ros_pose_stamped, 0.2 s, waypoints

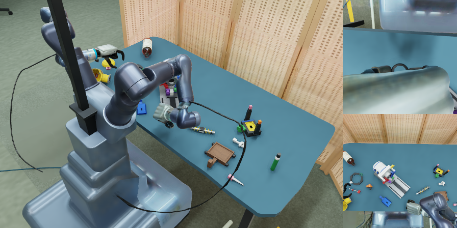R 243 -118 65, 21 -10 -97, -5 99 -11, 32, tips -11 91 120, -27 118 148, -30 77 98, -43 78 81, -58 81 72. L 339 373 128, 37 -45 -82, 93 13 35, 58, tips -2 83 129, 14 129 150, 17 78 90, 32 83 76, 51 85 69. Camera -399 -758 994, 52 50 -69, 70 -71 1
right_pose: {position: {x: 0.2429, y: -0.1175, z: 0.0647}, orientation: {x: -0.032, y: 0.993, z: -0.052, w: 0.102}}
right_gripper: {position: 0.0320}
right_thumb: {thumb_x: -0.0108, thumb_y: 0.0910, thumb_z: 0.1201}
right_index: {index_x: -0.0271, index_y: 0.1175, index_z: 0.1479}
right_middle: {middle_x: -0.0297, middle_y: 0.0766, middle_z: 0.0977}
right_ring: {ring_x: -0.0428, ring_y: 0.0783, ring_z: 0.0813}
right_little: {little_x: -0.0584, little_y: 0.0810, little_z: 0.0721}
left_pose: {position: {x: 0.3388, y: 0.3735, z: 0.1277}, orientation: {x: 0.660, y: 0.687, z: -0.036, w: 0.302}}
left_gripper: {position: 0.0581}
left_thumb: {thumb_x: -0.0016, thumb_y: 0.0832, thumb_z: 0.1288}
left_index: {index_x: 0.0143, index_y: 0.1286, index_z: 0.1500}
left_middle: {middle_x: 0.0168, middle_y: 0.0782, middle_z: 0.0904}
left_ring: {ring_x: 0.0318, ring_y: 0.0833, ring_z: 0.0758}
left_little: {little_x: 0.0505, little_y: 0.0855, little_z: 0.0685}

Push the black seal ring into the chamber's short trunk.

right_pose: {position: {x: 0.2478, y: -0.1100, z: 0.0677}, orientation: {x: -0.083, y: 0.982, z: -0.070, w: 0.156}}
right_gripper: {position: 0.0000}
right_thumb: {thumb_x: -0.0108, thumb_y: 0.0910, thumb_z: 0.1202}
right_ring: {ring_x: -0.0429, ring_y: 0.0782, ring_z: 0.0814}
left_pose: {position: {x: 0.3390, y: 0.3735, z: 0.1278}, orientation: {x: 0.660, y: 0.687, z: -0.035, w: 0.302}}
left_gripper: {position: 0.0598}
left_thumb: {thumb_x: -0.0016, thumb_y: 0.0833, thumb_z: 0.1287}
